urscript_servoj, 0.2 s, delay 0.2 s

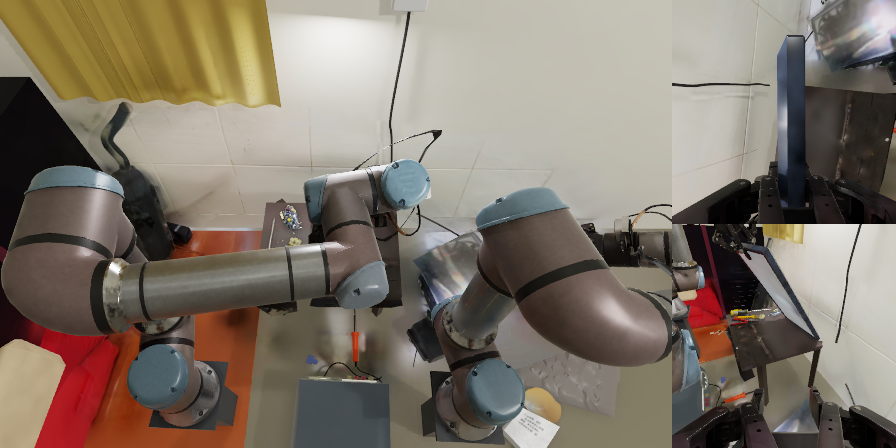R joints 15 -93 110 -58 -61 24, 316 -520 257, 30 75 -59, 93 -37 -1, 50. L joints 13 -88 93 -97 -57 -176, 386 -87 343, 54 11 -84, -82 -14 -55, 24. Camera -151 -25 1044, 55 2 -83, 4 -100 0
servoj([0.2639, -1.6263, 1.9113, -1.0130, -1.0629, 0.4233]) # right
rq_move(110) # right
servoj([0.2305, -1.5301, 1.6217, -1.6916, -0.9981, -3.0655]) # left
rq_move(184) # left

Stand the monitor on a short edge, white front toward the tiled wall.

rq_move(108) # right
servoj([0.5960, -1.2919, 1.1156, -1.4946, -1.3677, -2.6943]) # left
rq_move(254) # left
